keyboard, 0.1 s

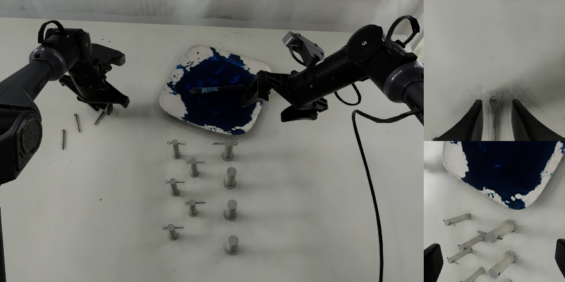R 118 564 393, -58 81 10, 82 58 5, 99. L -247 697 481, 2 100 6, 93 0 -38, 23. Camera 716, 1 87 49, 100 -2 0

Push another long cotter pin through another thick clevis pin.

L> f3
